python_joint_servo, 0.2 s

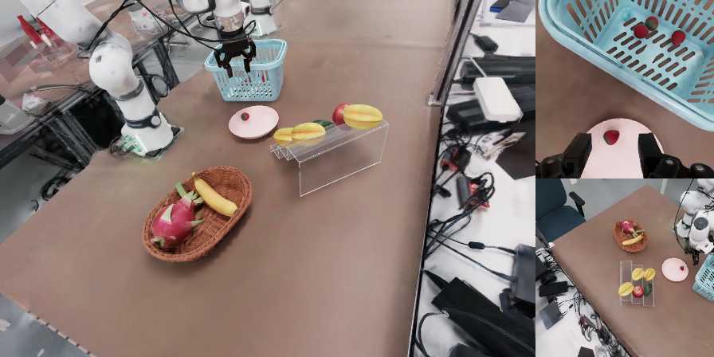R joints 38 -20 -5 -151 15 127 -109, 297 253 197, -17 18 -97, 73 69 0, 48. Camera 880 -591 706, -38 57 -73, 90 41 -15
arm.servo_j([0.657, -0.347, -0.087, -2.631, 0.258, 2.217, -1.907])
arm.gripper.move(0.048)

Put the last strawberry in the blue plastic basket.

arm.servo_j([0.645, -0.280, -0.138, -2.627, 0.239, 2.247, -2.055])
